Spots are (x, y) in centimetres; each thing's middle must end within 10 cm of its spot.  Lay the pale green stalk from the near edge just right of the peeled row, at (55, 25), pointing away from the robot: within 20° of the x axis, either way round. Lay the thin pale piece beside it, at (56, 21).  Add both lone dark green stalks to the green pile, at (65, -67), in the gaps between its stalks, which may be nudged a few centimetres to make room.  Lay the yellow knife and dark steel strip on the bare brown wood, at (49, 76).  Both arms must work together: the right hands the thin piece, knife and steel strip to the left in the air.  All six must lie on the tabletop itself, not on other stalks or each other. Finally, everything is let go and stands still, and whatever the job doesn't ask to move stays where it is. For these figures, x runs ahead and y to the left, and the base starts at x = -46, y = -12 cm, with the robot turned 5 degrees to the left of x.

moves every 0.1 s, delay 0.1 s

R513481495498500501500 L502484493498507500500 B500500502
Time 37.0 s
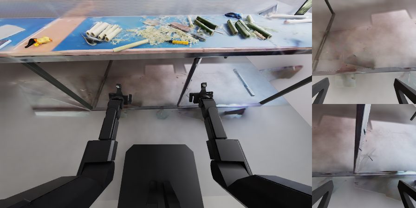C559 R577631352512555583599484496099e580606235 L437633351490556582599516501099e432606234

R528462491497501502500 L504465485496513501500
R543442492501502500500 L496447484500514503500
R548442490500503499500 L496446483500515503500
R541445489500502500500 L500451481499515503500
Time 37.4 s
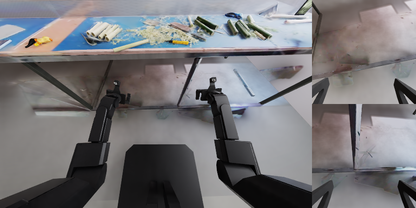C559 R585619348510561579599488497099e586604234 L441622346506562578597514482099e425603232

R538444491500502500500 L498450482499515503500
R540443490500502500500 L497451481499515503500
R541439493501502500500 L497449484500514503500
R541439493501502499500 L499447485499514503500
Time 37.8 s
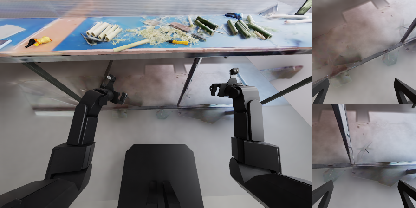C559 R598602342508566574600492496099e597599234 L443606337523568570590512459099e412598232

R540441493500502500500 L500444488500515503500
R540442492500502500500 L499444488501515503500
R540442492500502500500 L497448486501514503500
R540443491500503500500e548460503 L499449485500515503500e452454516
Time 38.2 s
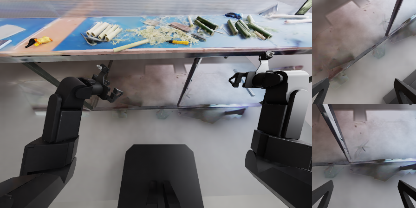C559 R612582338507570571600494496099e610591237 L445588329537572559579509439099e400588237

R540443491500503500500e552453499 L500449485499515503500e449445517
R541445488497501496500 L499453483499516507500
R536446491498501500500 L504455483499516504500
R538447491499503502500e544439488 L507456482498516502500e470448516
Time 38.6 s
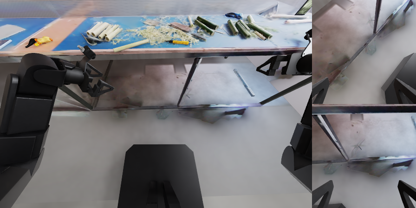C559 R624561334505573568600496496099e627574238 L445569323548575546564506423099e384571243

R545448488497504499500e546427481 L503455483498515503500e468439514
R543449487496503497500 L497457482498515506500
R539454489495503500500 L504458483498516503500
R538452490496503502500e521433484 L505459483497515502500e486449513
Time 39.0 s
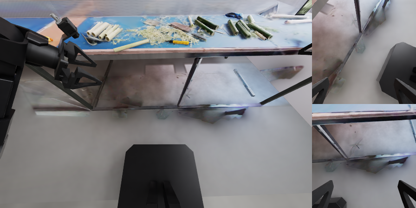C559 R638541329505576565600499495099e641550232 L448552315557577529543502410099e375552249

R543449488496504500500e517428482 L500457484497514504500e482435507
R530467492498504499500 L492476493499506505500
R516489498500504499500 L495494502
R502506502 L498506501
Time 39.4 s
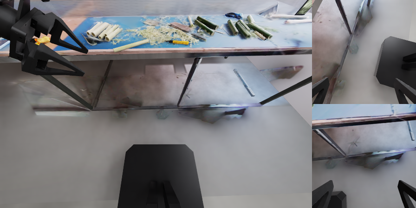C559 R649525325506579562600499492099e647529228 L450538310558579518528502404099e371535253

R500505502 L499505500
R500503501 L499505500
R501502501 L499504500
R500502501 L499502500
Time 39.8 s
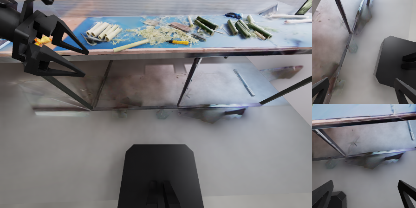C559 R649526325506579562600499492099e647529228 L449539309558580518528501404099e371535253

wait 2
B505500500
B510501500
B515501500
B519502500
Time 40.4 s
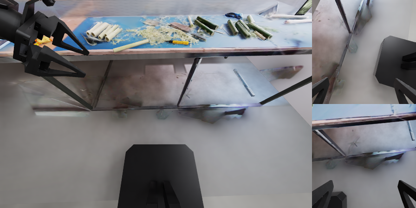C559 R649526326506578562600499492099e647529228 L449539310558580518528501404099e371535254

B520502500
B521503500
B521503500
B520503500
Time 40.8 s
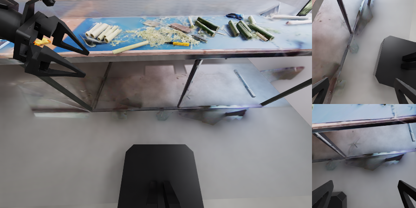C559 R652526324506578562600499492099e649530227 L452539308558580518528501404099e374536251

B520503500
B520503500
B520503500
B520503500
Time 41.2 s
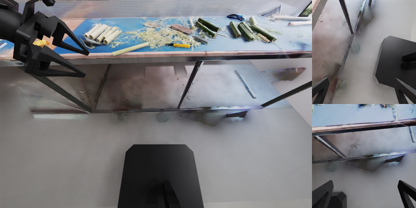C560 R654527326506578562600499491099e651531229 L454540311558580517527501404099e376537255

B520503500
B521503500
B521503500
B521503500
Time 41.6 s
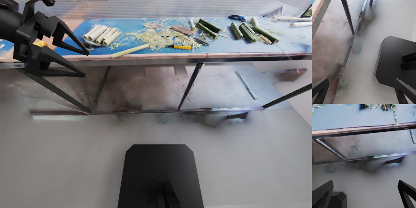C560 R649528327505578562600499492099e647532229 L449541309558580518529501404099e371538252

B520504500
B520504500
B520504500
B520503500
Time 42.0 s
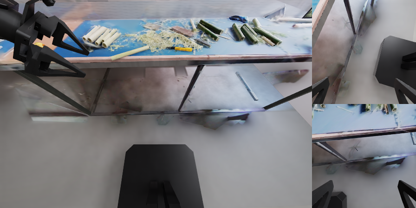C560 R648530321506578562600499492099e645533223 L448543305558580518528501404099e370539248

B520503500
B520503500
B520503500
B520503500
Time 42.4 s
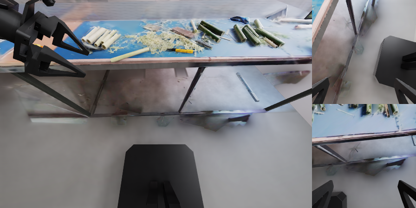C560 R649526324505578562600499492099e647529226 L449539307558580518528501404099e371535250

B521503500
B521503500
B521503500
B520503500
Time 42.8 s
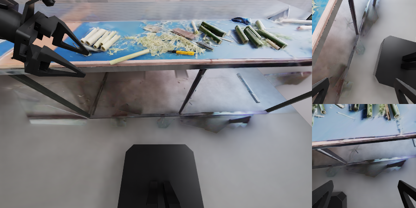C560 R649527320506578562600499491099e646530222 L449540304558580517527501404099e371536248

B520504500
B520504500
B520504500
B520503500
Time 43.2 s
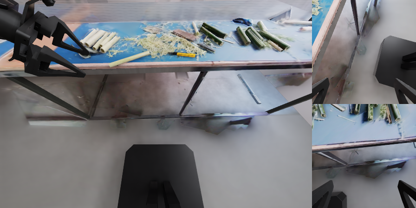C559 R650526325506578562600499491099e647529227 L450539310558580517527501404099e371535253

B520503500
B520503500
B520503500
B521503500
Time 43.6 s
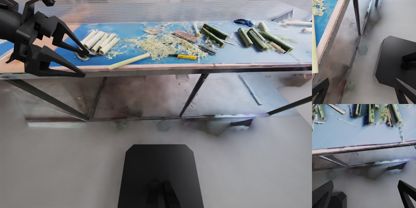C559 R650524326506578562600499491099e646527228 L450537311558580517527501404099e371533255

B521503500
B521503500
B521503500
B520503500
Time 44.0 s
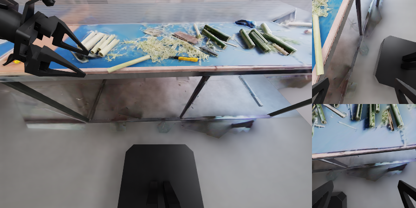C560 R649526322506578562600499492099e646529224 L449539306558580518528501404099e371535249

B520503500
B520504500
B520504500
B520504500
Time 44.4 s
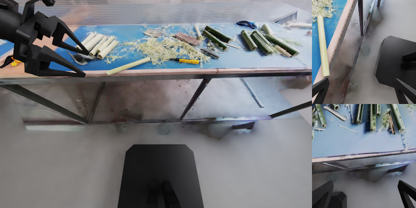C561 R651528324506578562600499492099e648531227 L451541308558580518528501404099e372537251

B520503500
B520503500
B520503500
B520503500
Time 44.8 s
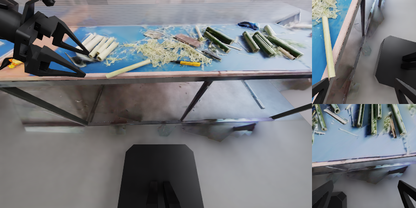C560 R646527321506578562600499492099e643531223 L446540305558580517528501404099e367537249

B521503500
B521503500
B521503500
B520503500
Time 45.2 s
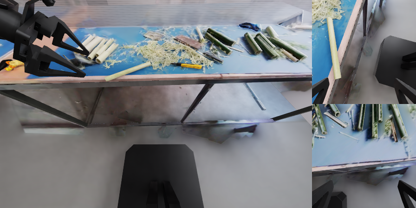C560 R652526323506578562600499492099e649529225 L452539307558580518528501404099e373535250

B520503500
B520503500
B520504500
B520504500
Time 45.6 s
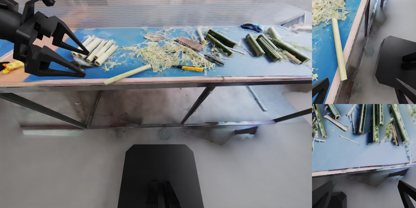C560 R650527325506578562600499492099e648531227 L451540308558580518528501404099e372537252

B520504500
B520503500
B520503500
B521503500
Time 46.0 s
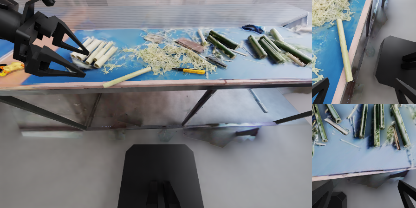C560 R650523322505578562600499493099e648527224 L450536304558580518529501404099e372533247

B521503500
B521503500
B521503500
B520503500
